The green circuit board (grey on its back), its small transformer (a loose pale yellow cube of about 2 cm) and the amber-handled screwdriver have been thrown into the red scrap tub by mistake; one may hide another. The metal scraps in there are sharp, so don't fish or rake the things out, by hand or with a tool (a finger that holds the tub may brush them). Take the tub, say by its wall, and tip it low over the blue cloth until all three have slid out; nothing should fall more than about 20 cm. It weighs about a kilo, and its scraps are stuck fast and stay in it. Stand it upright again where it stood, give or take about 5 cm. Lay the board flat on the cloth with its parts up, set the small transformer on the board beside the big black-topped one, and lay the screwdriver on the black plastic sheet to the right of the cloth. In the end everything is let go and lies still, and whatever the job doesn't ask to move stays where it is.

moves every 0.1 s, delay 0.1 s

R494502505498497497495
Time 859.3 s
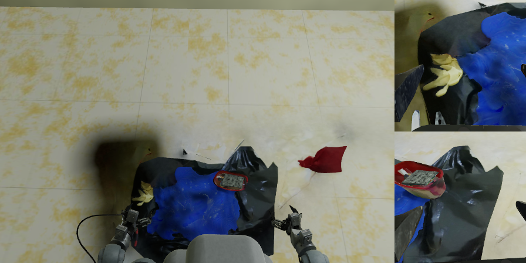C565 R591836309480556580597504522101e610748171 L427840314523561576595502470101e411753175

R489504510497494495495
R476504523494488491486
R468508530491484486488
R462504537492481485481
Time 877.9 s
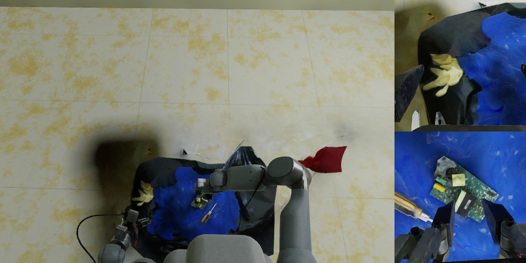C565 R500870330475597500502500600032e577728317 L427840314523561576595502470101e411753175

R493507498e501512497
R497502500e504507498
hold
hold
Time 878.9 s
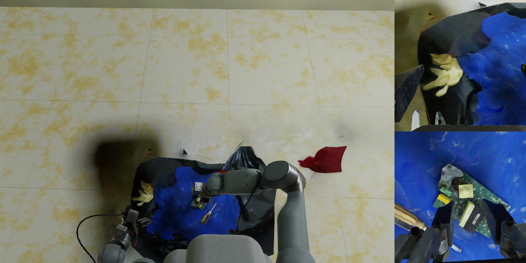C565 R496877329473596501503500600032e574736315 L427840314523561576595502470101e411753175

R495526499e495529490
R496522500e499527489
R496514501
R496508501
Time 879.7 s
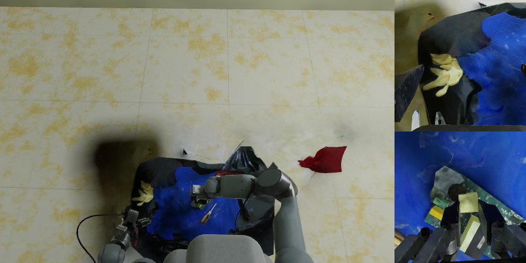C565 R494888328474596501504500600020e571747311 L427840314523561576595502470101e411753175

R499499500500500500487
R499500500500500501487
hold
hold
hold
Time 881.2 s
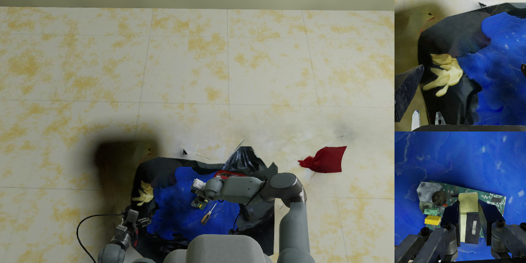C565 R496882334477596513547499588020e581751307 L427840314523561576595502470101e411753175

R498498502499510501490
R499498502500505501490e497496503
Re496493505
hold
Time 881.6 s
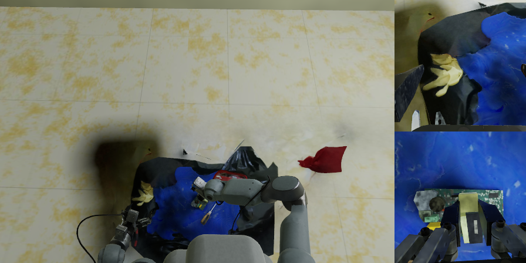C565 R496882334478596515559500581020e582754305 L427840314523561576595502470101e411753175

hold
hold
R498499500
hold
hold
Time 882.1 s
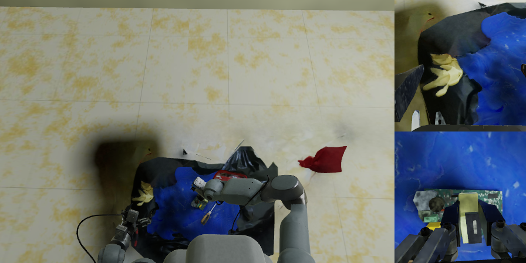C565 R496881335478596516559500581020e582753306 L427840314523561576595502470101e411753175

hold
R499505500
R499509501
R501513500
R502514500e489501502
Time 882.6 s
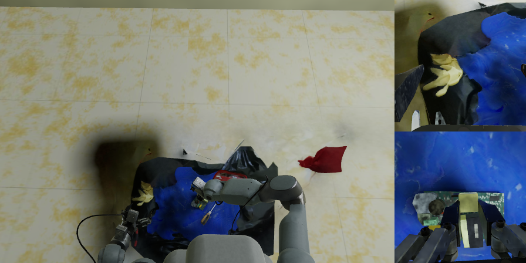C565 R496883335478596516559500581020e580754306 L427840314523561576595502470101e411753175

R501512500e489499503
R502507501
R502503502500501499517
R501501500500501499517
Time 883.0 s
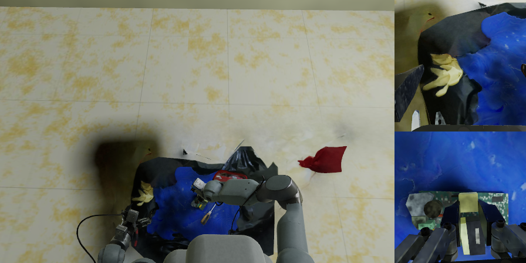C565 R496887335478596516559500581021e577754306 L427840314523561576595502470101e411753175

R500500499500500500514
hold
Re497495503
Re497495503
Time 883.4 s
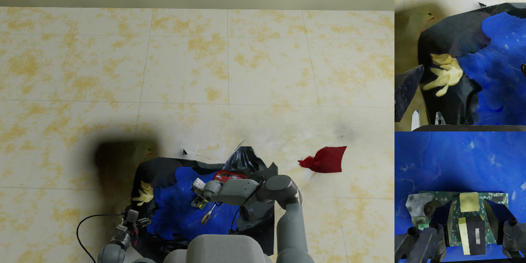C565 R496887335479596516559500581036e577754307 L427840314523561576595502470101e411753175

hold
hold
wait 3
R499492500
R500484500
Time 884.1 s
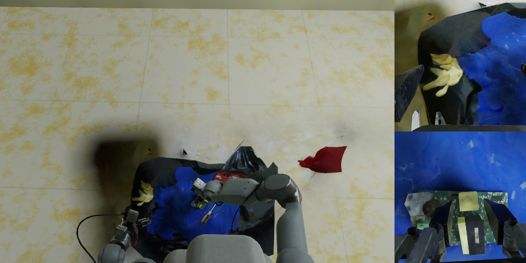C565 R496887335479596516559500581036e577753307 L427840314523561576595502470101e411753175

R501473500500504500500
R502467497500507500500
R499475491500515500500
R500486488500523500500
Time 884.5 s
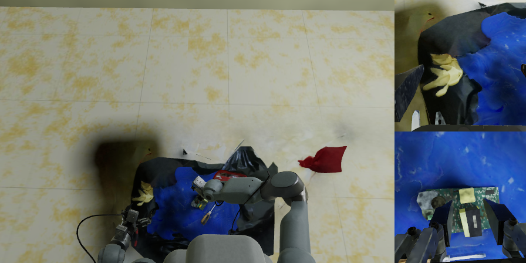C565 R497877334481597518566499575036e582750308 L427840314523561576595502470101e411753175

R500493482500525501506e508518488
R501493484500526501506e506519487
R501493485499526501507
R501493485499526501500
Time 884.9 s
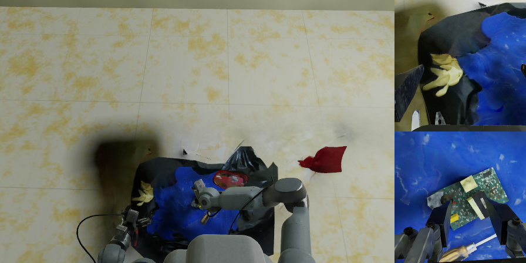C565 R497873329489596524590499545041e584757303 L427840314523561576595502470101e411753175

R502493486500526500505
R501493485500526501500e499527479
R499493484499526501505e497527478
R501494484499526501500
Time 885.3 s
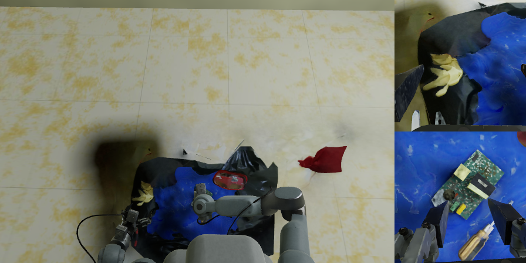C565 R498870324499596527600499507047e584765297 L427840314523561576595502470101e411753175

R500493486500526501505
R501494485499526500500
R501500479499525500500
R503506475500524500500
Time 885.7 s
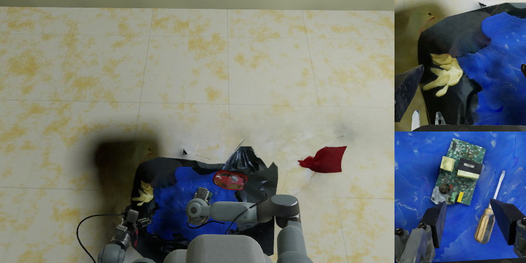C565 R499867318509596526595500468051e580773290 L427840314523561576595502470101e411753175

R507518466499520500500
R507524462499517500500e496518479
R508521469499512499500e497514482
R504513480500506500500
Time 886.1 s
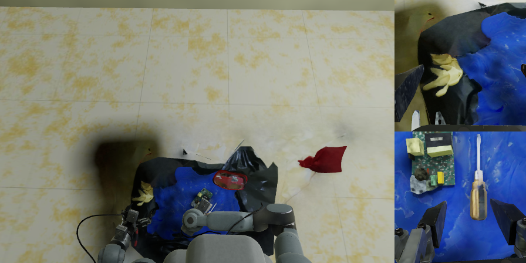C565 R500874305515596522582500443051e577779284 L427840314523561576595502470101e411753175

R503506492
R502503497
R502501501
R502501501
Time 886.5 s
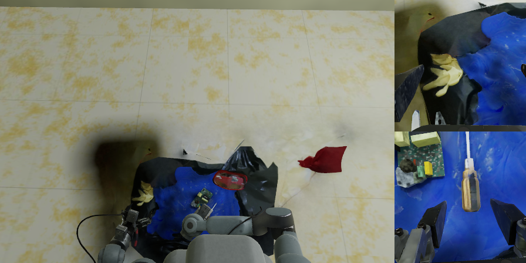C565 R500876301516596521580500440051e576781281 L427840314523561576595502470101e411753175

R502501501
R502501501
R502501501
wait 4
R502506501
R504512501
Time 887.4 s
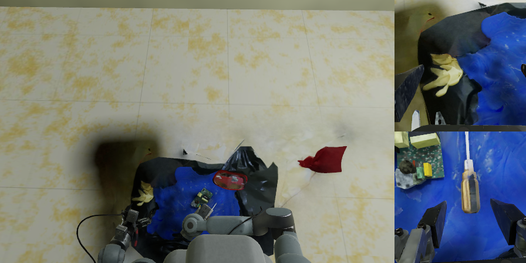C565 R501876301516596522580501440051e577782281 L427840314523561576595502470101e411753175

R508521502499500499496
R509528502
R508526503e498511483
R506522502e497511483
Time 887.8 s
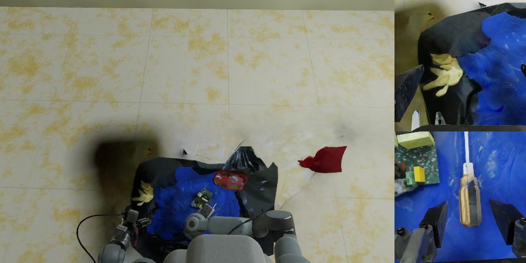C565 R503885303516596522580500440049e577783278 L427840314523561576595502470101e411753175

R502515501
R501509501
R499503501500500500461
R499501499500500500461
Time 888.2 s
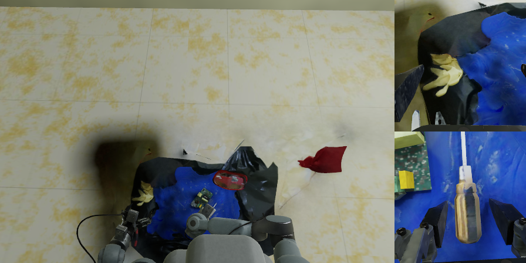C565 R505891304516596521580500440043e576786274 L427840314523561576595502470101e411753175

R498499499500500500473
R498499499500500500484
R498499499500500500483
R498500499500500500483
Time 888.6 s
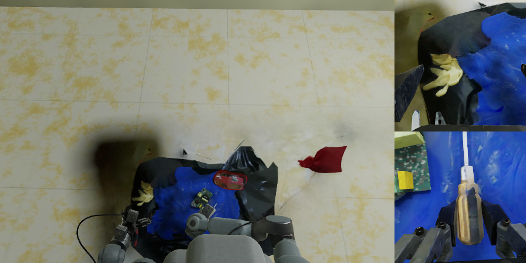C565 R505891304517596521580500440027e576786274 L427840314523561576595502470101e411753175

hold
hold
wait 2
R501489500
R502480500
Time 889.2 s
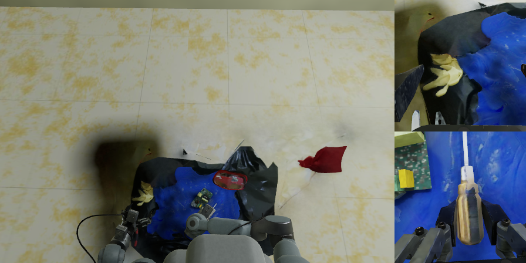C565 R505890303517596521580499439027e576786274 L427840314523561576595502470101e411753175

R505463503
R508451503
R525462505500495501490e538488502
R540478505500492502490e551486493
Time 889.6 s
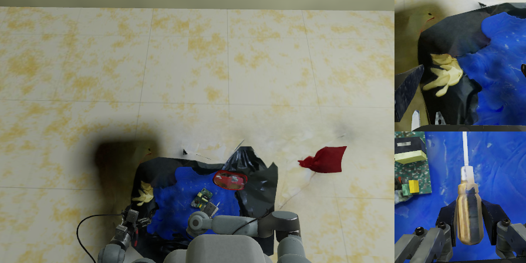C565 R509876303517596521580499441027e584781277 L427840314523561576595502470101e411753175

R559493503500491501490
R560497504500489501490
R565499504500489500490
R564499504500489500490
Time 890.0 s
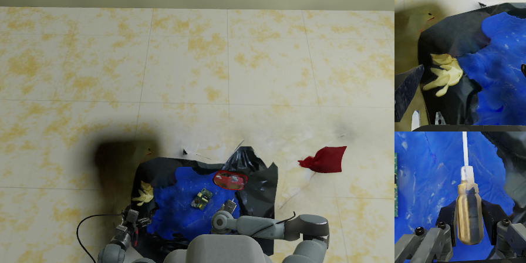C565 R533873305513596523588500453027e608772271 L427840314523561576595502470101e411753175

R564500504499490500490
R563501504500490500490
R557510504500493500490e534474473
R549518502500495500490e523484475
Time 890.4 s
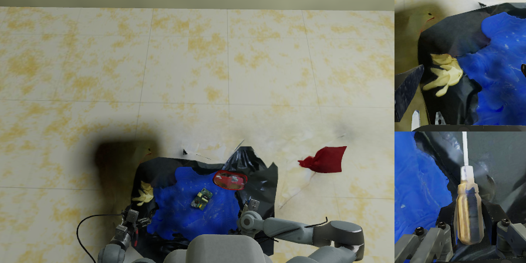C565 R559875306509596525594500467027e627758263 L427840314523561576595502470101e411753175

R540529502
R536537503
R522531501
R512522499
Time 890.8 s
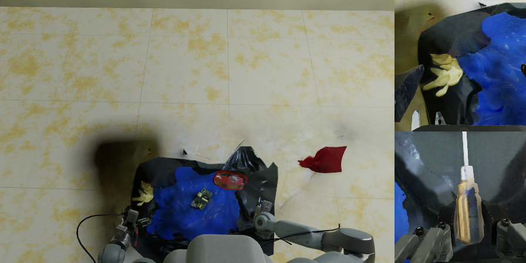C565 R574886306508596526595501470027e631756257 L427840314523561576595502470101e411753175

R502513500
R502508500
R501503500500500500521
R500500500500500500521
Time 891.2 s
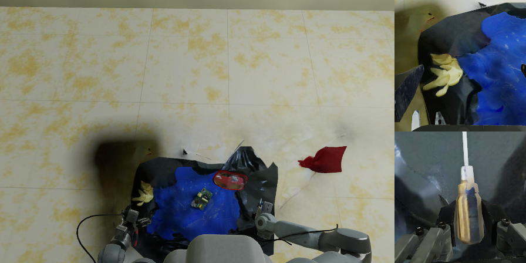C565 R576891306508596525595500470028e630758257 L427840314523561576595502470101e411753175

R499499500500500500517
R499499500500500500505
hold
hold
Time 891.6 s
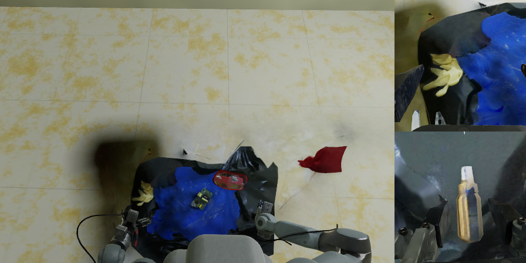C565 R575891306508596525595500470046e630758257 L427840314523561576595502470101e411753175

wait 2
R500494501
R500487501
R501472500500500500512
R500459499500500500512
R497456499500500501531
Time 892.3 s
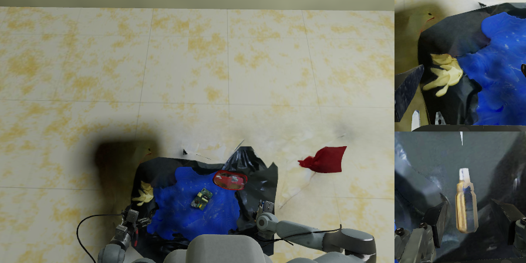C565 R576883305509596525595499469053e633754256 L427840314523561576595502470101e411753175

R495458498500499502526
R496470498500499501524e510488489
R497481499500500500512e505495491
R498492498500500501506
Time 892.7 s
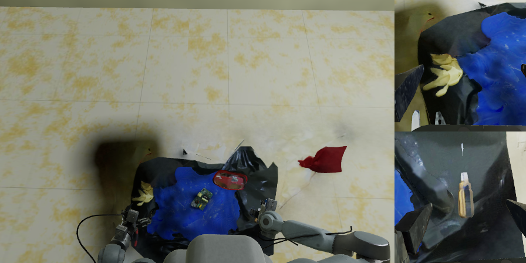C565 R575869305509596525595499470085e637747253 L427840314523561576595502470101e411753175

R500497499
hold
hold
hold
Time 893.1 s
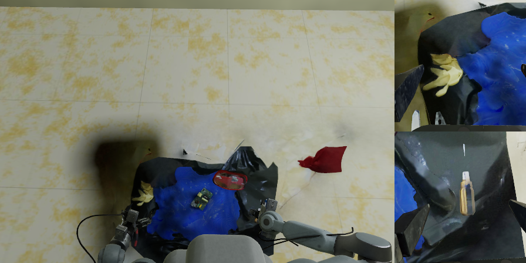C565 R575868305508596526595500470088e638746252 L427840314523561576595502470101e411753175

hold
hold
hold
hold
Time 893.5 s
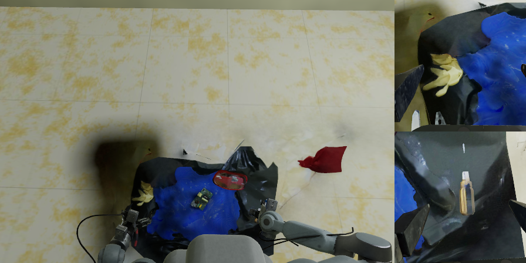C565 R575868305508596526595500470088e638746252 L427840314523561576595502470101e411753175

hold
hold
hold
hold
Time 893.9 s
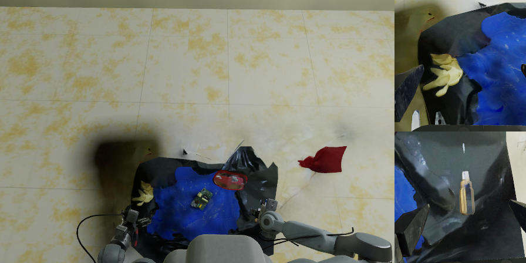C565 R575868305508596525595500470088e638746252 L427840314523561576595502470101e411753175

hold
hold
hold
hold
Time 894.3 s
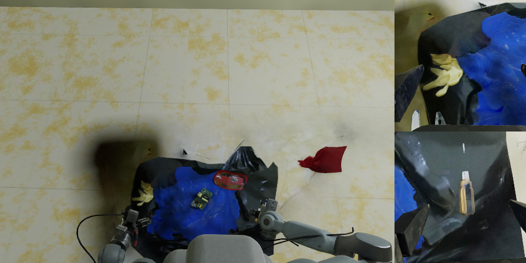C565 R575868305508596525595500470088e638746252 L427840314523561576595502470101e411753175

done
